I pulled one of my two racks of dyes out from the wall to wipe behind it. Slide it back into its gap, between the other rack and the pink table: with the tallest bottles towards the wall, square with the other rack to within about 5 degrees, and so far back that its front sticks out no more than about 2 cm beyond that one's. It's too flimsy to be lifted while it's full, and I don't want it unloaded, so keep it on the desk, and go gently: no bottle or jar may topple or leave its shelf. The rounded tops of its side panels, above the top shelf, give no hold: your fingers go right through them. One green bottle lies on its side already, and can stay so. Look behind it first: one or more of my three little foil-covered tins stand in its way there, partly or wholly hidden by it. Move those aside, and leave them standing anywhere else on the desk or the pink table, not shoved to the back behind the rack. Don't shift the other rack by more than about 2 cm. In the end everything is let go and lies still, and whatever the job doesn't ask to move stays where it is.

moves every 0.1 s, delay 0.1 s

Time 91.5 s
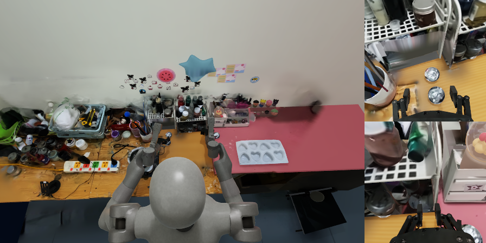C556 R528774419497549587600499504024e557761290 L458767400516559579598500480070e403755288

R450467496505499501513
R453466499505500501508
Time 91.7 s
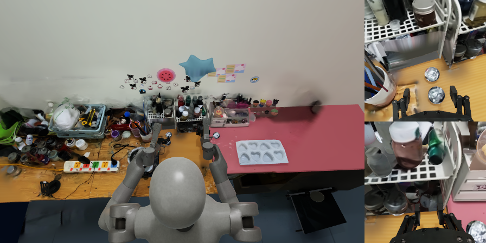C556 R518768418496546589600500504032e551762290 L458767400516559579598500480070e403755288

R465474507504499501507
R475482515503499501500e496493522
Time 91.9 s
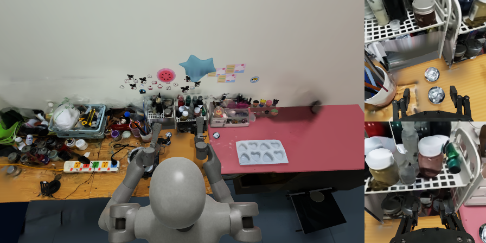C556 R509762419495543590600501505037e547761293 L458767400516559579598500480070e403755288

R490492517e506492522
R498495516
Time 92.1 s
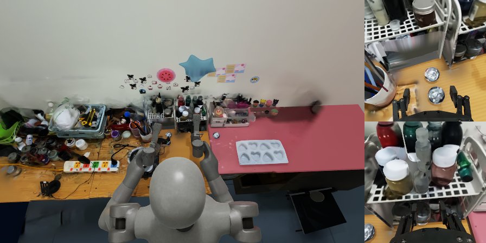C556 R506760422495542590600501505038e547760297 L458767400516559579598500480070e403755288

R502498513
R501499511
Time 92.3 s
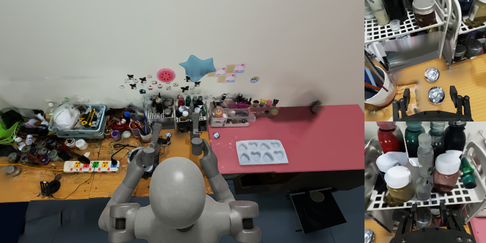C556 R507760425495542590600500505038e547759299 L458767400516559579598500480070e403755288

R501499512e508493514
R501499515e510492517
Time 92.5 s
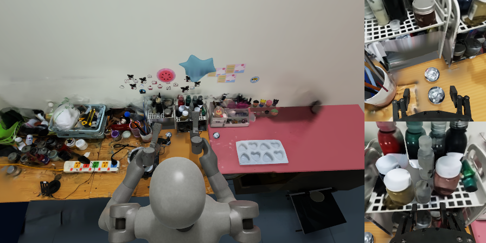C556 R506760427495542590600502505038e548758302 L458767400516559579598500480070e403755288

R503499516
R503500516
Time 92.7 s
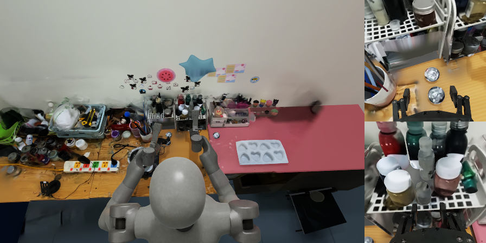C556 R506760430495542591600501505038e549756305 L458767400516559579598500480070e403755288

R502501514
R502502511
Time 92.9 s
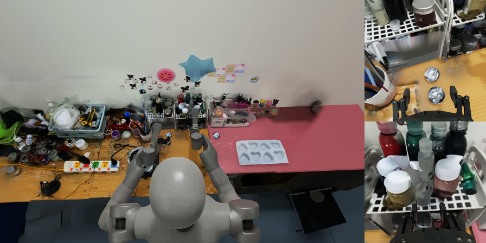C556 R506759433495542591600501505038e549755307 L458767400516559579598500480070e403755288

R502502506e507495507
R502502502e507497505
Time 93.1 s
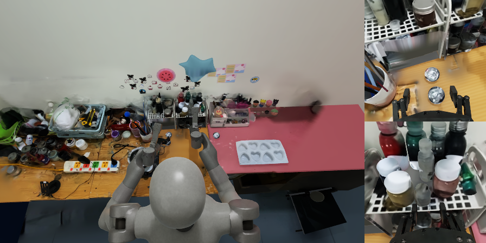C556 R506759434495542591600501505038e550754308 L458767400516559579598500480070e403755288

R502502501
R502502501
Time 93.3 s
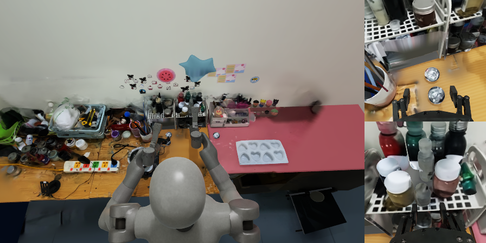C556 R506760434495542591600501505038e550754309 L458767400516559579598500480070e403755288

R502502501
R502502501
R502502500
R502502500
R504496492500500499507
R506491483500500499507
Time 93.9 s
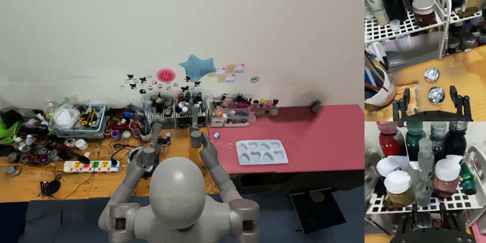C556 R506759433495542591600500505041e551755308 L458767400516559579598500480070e403755288

R507483472500500500516
R509479464500500500512
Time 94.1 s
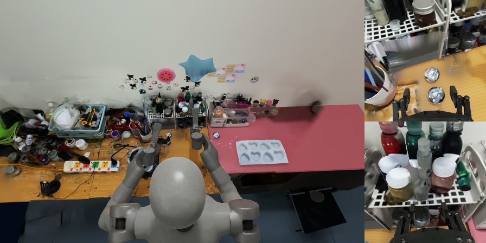C556 R508756427495543590600500505049e552756305 L458767400516559579598500480070e403755288

R509478463501500500517
R509480465501501501511
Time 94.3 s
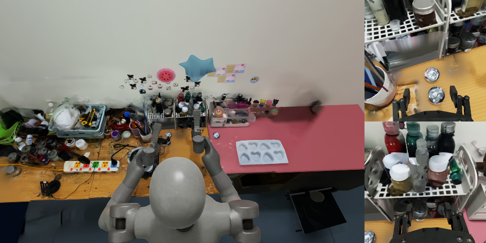C556 R509751420495542591600499505059e553758300 L458767400516559579598500480070e403755288

R506486474500501501511e511503489
R504490482500500500506e513500496
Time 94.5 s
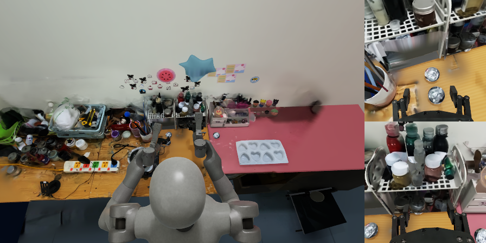C556 R511749413495543590600501505066e555759298 L458767400516559579598500480070e403755288

R504493493
R501497498
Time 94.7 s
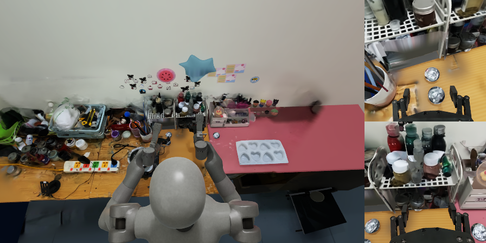C556 R511747412496542591600500505069e556759297 L458767400516559579598500480070e403755288

hold
hold
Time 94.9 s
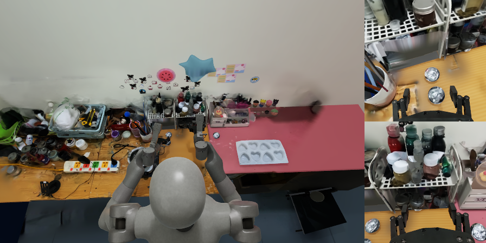C556 R511747412496542591600500505069e556759297 L458767400516559579598500480070e403755288

hold
hold
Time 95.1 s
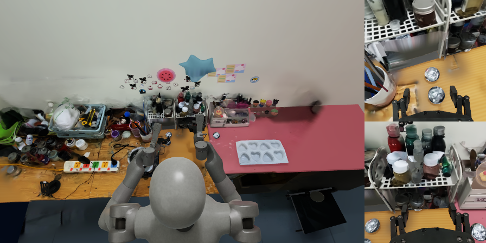C556 R511747412496542591600500505069e556759297 L458767400516559579598500480070e403755288

hold
hold
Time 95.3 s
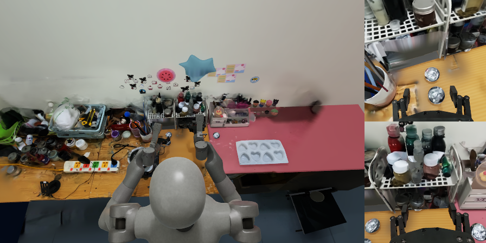C556 R511747412496542591600500505069e556759297 L458767400516559579598500480070e403755288

hold
hold
